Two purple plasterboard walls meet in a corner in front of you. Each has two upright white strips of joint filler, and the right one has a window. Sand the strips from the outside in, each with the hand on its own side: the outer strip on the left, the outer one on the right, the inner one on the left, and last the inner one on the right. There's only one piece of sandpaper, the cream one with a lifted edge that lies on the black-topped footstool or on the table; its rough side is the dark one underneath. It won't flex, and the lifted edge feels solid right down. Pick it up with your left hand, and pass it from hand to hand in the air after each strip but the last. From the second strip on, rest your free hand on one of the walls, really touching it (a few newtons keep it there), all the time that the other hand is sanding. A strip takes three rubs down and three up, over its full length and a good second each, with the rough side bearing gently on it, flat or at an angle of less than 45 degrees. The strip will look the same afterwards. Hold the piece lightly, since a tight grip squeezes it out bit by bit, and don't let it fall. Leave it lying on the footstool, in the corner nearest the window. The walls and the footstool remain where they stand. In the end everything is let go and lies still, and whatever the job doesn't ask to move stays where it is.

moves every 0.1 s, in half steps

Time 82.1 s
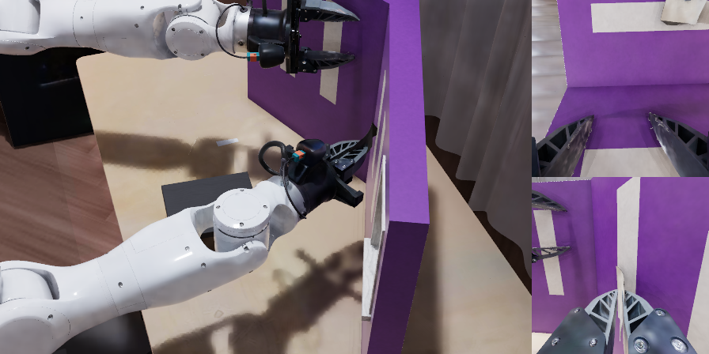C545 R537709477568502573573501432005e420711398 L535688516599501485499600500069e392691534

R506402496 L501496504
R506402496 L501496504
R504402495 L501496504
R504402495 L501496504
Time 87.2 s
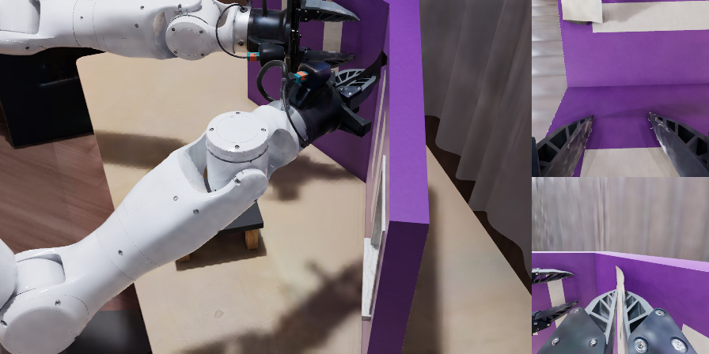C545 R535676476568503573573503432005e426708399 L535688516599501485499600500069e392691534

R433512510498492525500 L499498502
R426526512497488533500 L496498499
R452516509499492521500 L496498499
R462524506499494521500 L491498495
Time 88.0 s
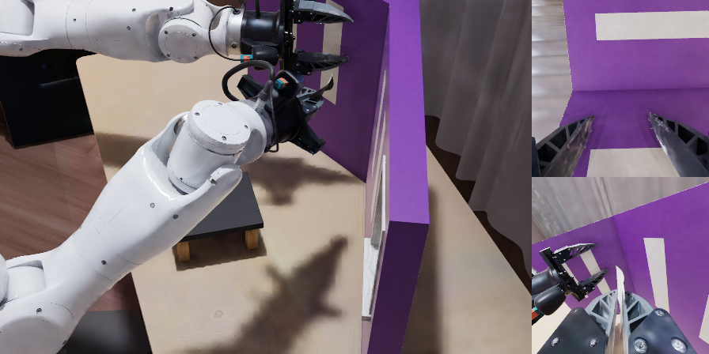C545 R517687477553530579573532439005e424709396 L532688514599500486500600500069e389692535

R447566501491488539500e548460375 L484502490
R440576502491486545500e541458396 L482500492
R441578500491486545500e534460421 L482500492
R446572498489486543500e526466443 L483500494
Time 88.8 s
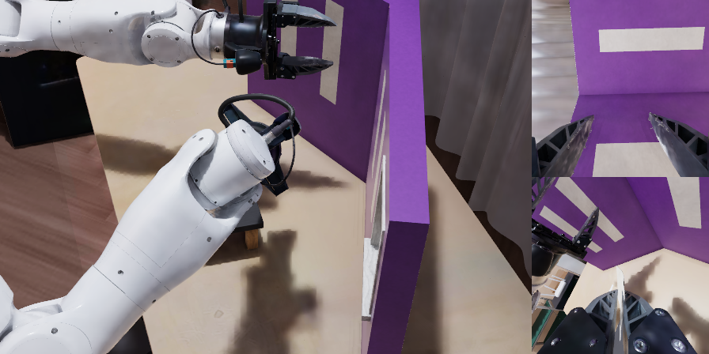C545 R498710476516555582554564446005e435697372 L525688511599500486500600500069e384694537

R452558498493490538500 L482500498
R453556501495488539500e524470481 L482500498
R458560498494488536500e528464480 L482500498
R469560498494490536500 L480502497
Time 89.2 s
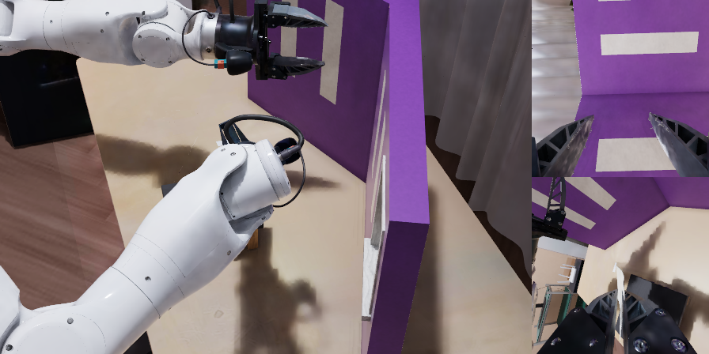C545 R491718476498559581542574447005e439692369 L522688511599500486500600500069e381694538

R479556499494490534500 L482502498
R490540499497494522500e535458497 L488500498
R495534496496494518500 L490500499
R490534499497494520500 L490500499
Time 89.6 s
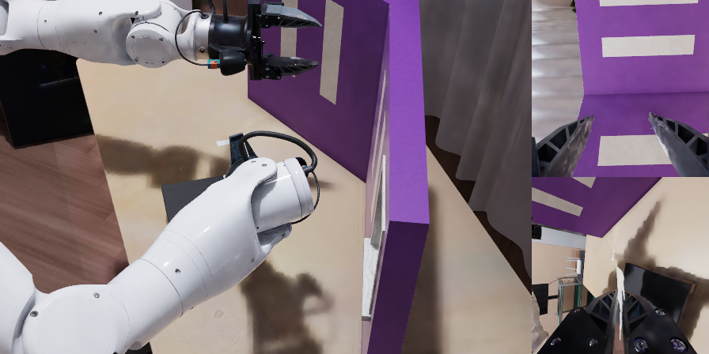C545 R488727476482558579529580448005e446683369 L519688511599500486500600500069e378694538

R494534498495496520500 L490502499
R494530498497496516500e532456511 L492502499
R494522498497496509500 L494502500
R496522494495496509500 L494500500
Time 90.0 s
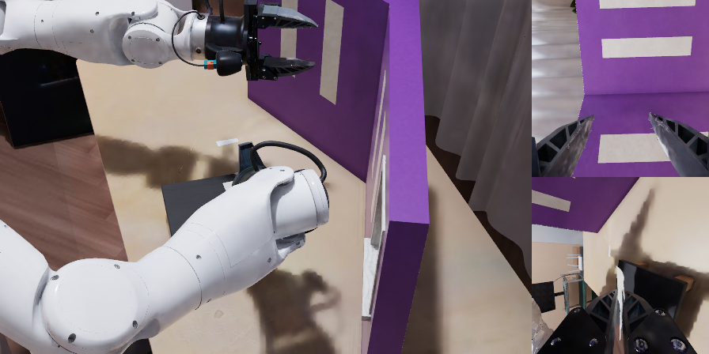C545 R489731476475558578523582447005e452676372 L518688511599500486500600500069e377694539

R492520499498496512500 L494500500
R493520502498496512500 L494502500
R492522499498496512500 L494502500
R494516500497496508500 L496500499
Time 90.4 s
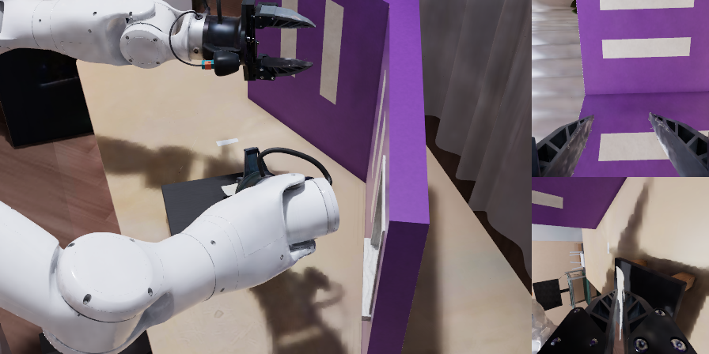C545 R488733476470556577518583447005e455671375 L517688511599500486500600500069e376694539

R494512498
R491504501
R491504501
R491504501
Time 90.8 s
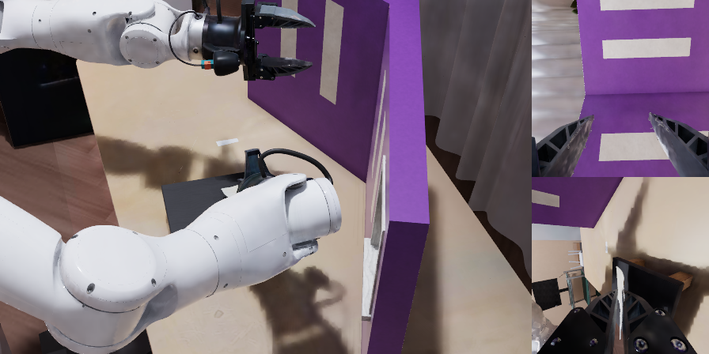C545 R488734476469557576518582446005e456670376 L517688511599500486500600500069e376694539

R494504500
R494504500
R496502501
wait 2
R495506502
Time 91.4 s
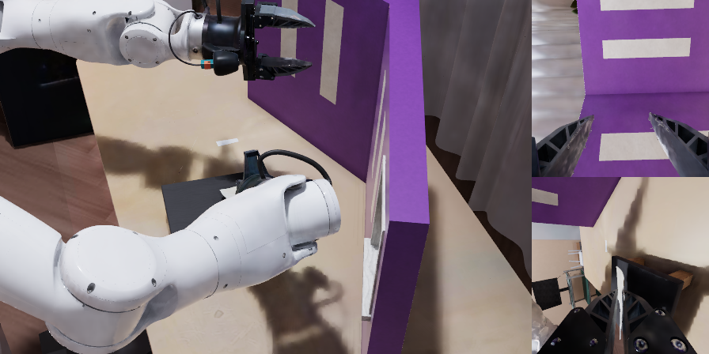C545 R488734476468556576517582446005e456670376 L517688511599500486500600500069e376694539

R495512502
R497510501
R500508500
R502506501e509480503
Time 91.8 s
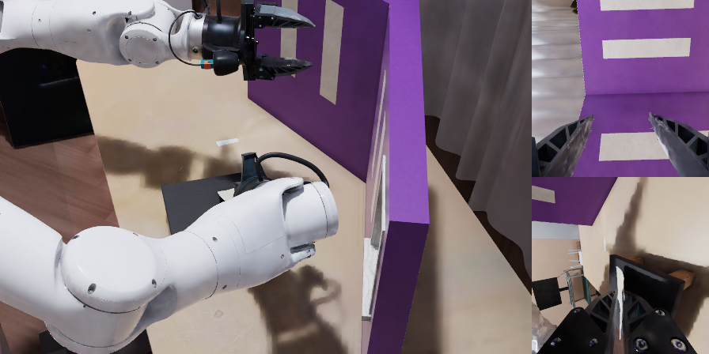C545 R487736476468556576517583447005e456671376 L517688511599500486500600500069e376694539

R502508501e511476506
R504508495
R503508497
R503508499
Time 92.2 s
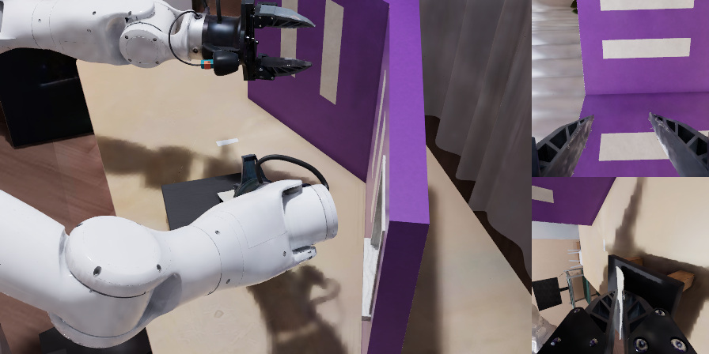C545 R487737476468556576517583447005e457668377 L517688511599500486500600500069e376694539

R503510499e506486506
R500500500
R500500500500500500500
hold
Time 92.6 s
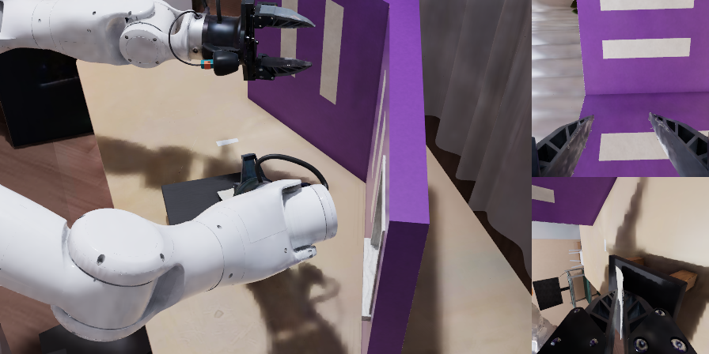C545 R487737477468555577517583447005e458666378 L517688511599500486500600500069e376694539

hold
hold
hold
R503498499500500500516
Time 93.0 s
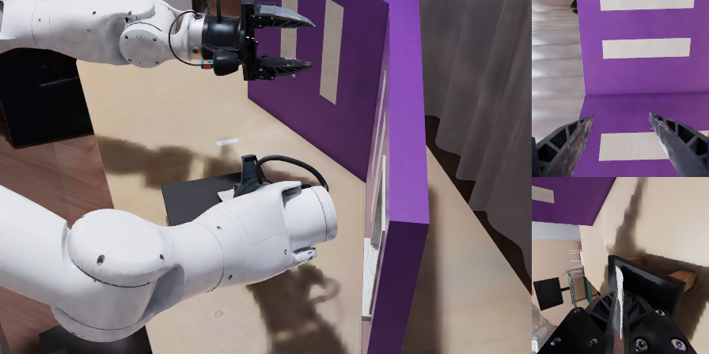C545 R487737477468555577517583447007e458667378 L517688511599500486500600500069e376694539

R503498499500500500516
R502498494502502501511
R503498491
R505498479504506501500e500482483
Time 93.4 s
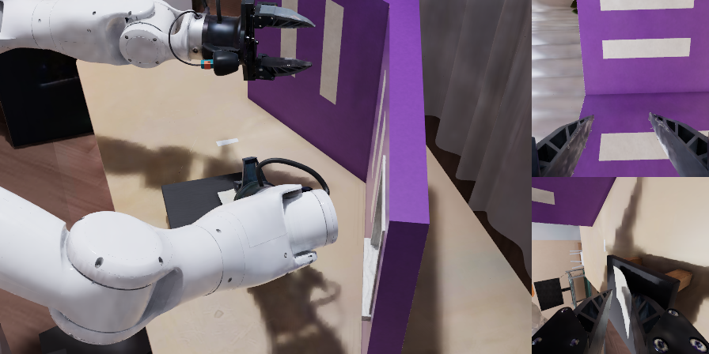C545 R487737475469554578516584448020e458666376 L517688511599500486500600500069e376694539

R507498473508508501500e498480476
R508504460508508501500
R506504458508508503500
R509504456509510503500
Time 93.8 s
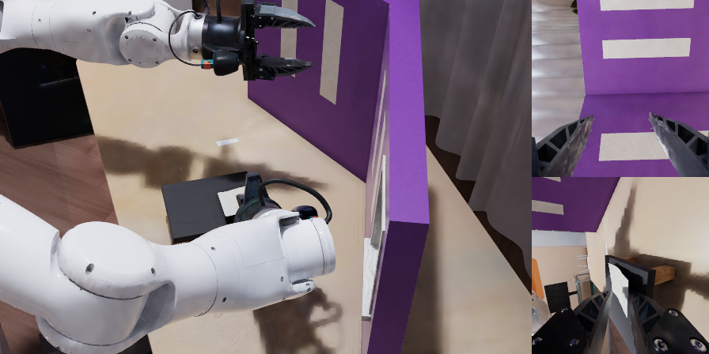C545 R489737469472549582513587452020e457664372 L517688511599500486500600500069e376694539

R510502459512510502500
R508494460512508502500
R507484462510508501500
R508466471508508501520e492474468
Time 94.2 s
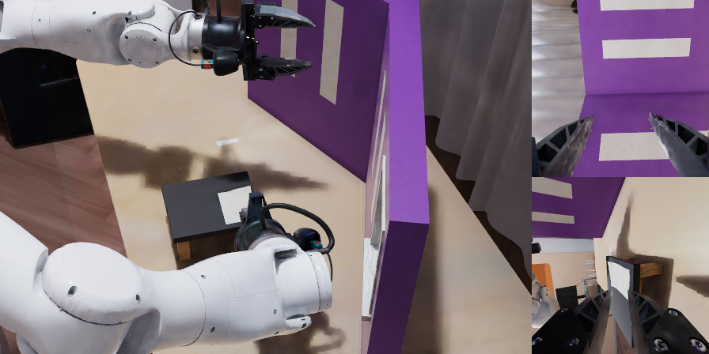C545 R491735461478542588508591459024e453664364 L517688511599500486500600500069e376694539

R506450477506508502520e492464468
R503440484502506501527
R501440490503504499517
R499462497503502499509
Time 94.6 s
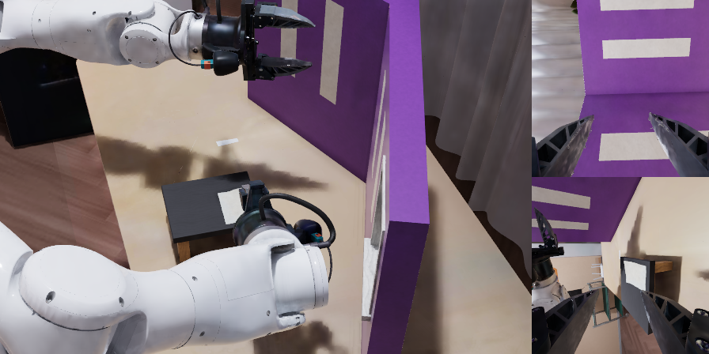C545 R491725458481540590506592461054e451658358 L517688511599500486500600500069e376694539

R500486500
hold
hold
hold
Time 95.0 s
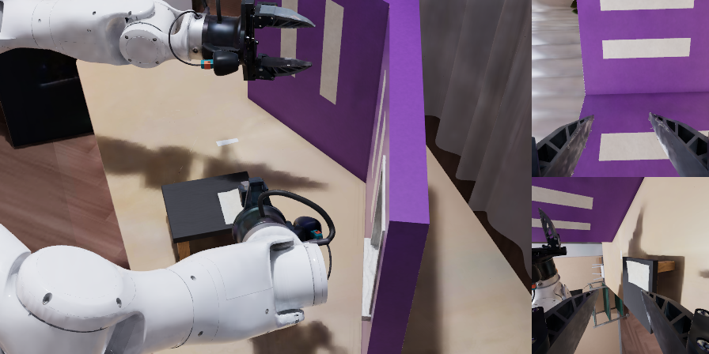C545 R491724458481539590507592461054e451658358 L517688511599500486500600500069e376694539

hold
hold
hold
hold
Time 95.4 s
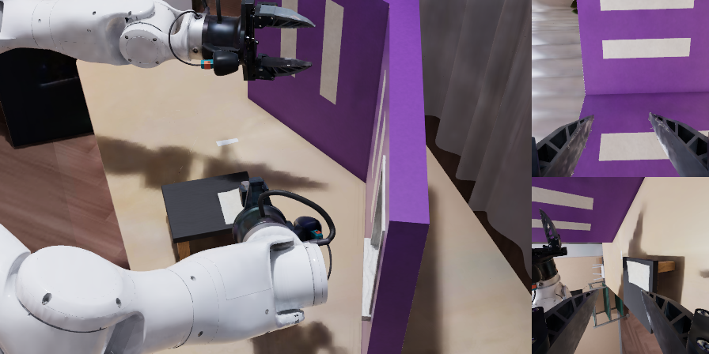C545 R491724458482539590506592461054e451658358 L517688511599500486500600500069e376694539

hold
hold
hold
hold
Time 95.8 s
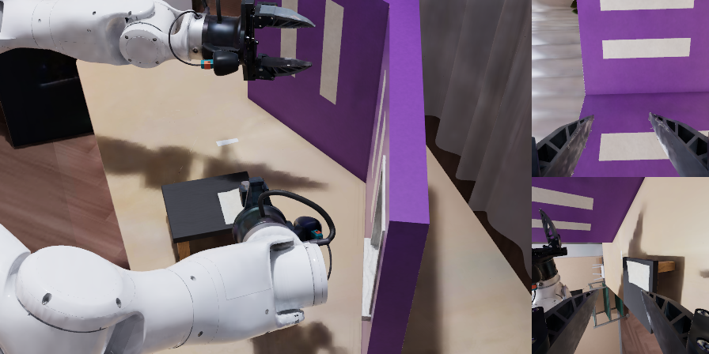C545 R491723458482539590506592461054e451658358 L517688511599500486500600500069e376694539

hold
hold
hold
hold
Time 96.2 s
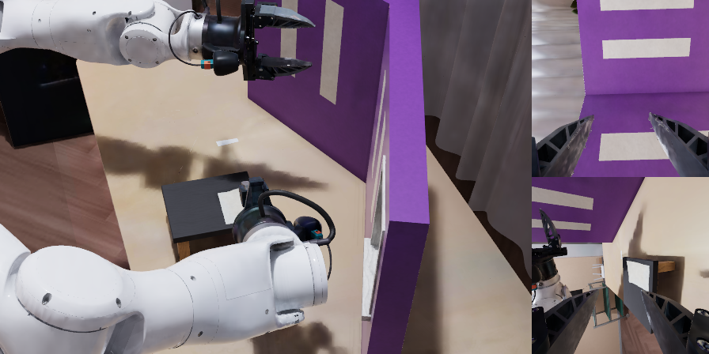C545 R491723458482539590506592461054e451658358 L517688511599500486500600500069e376694539

done
